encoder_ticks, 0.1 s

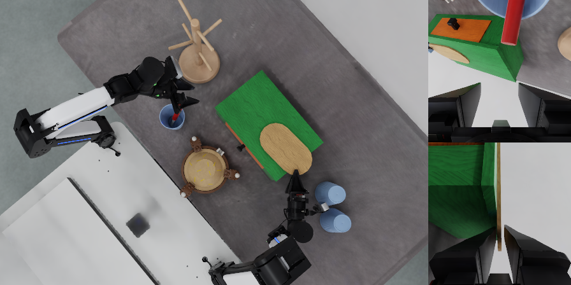R joints -8 117 30 88 -55 91, 395 -213 103, 67 74 -1, 2 0 100, 13. L joints -9 61 45 -22 25 -9, 307 179 180, 61 -54 -59, 35 84 -41, 51. Camera 176 -70 1286, 7 9 -99, 75 -66 0
1960,3374,2390,3046,1420,3082,13,1948,2745,2557,1794,2335,1945,51

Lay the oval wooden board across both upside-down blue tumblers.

1960,3373,2390,3047,1420,3080,0,1948,2745,2557,1794,2335,1945,50
